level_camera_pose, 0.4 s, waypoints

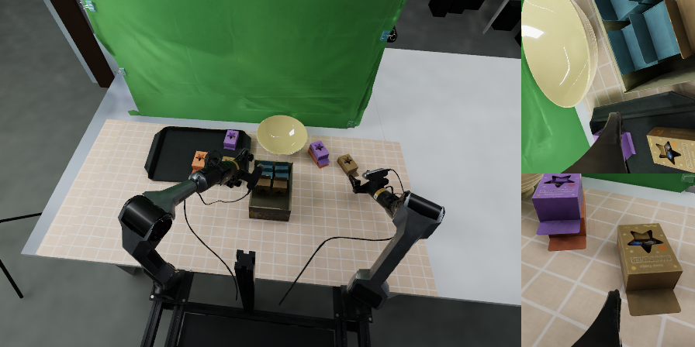R 423 937 595, -29 40 87, 95 0 31, 72. L -33 833 560, 33 75 58, -41 67 -62, 73. Camera 982, 2 84 54, 100 -2 0
R606734399471540587595500531072 L492708390533575558459567438073

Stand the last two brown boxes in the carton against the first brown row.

R606734399471540587595501531073 L479716393535563569548551429073
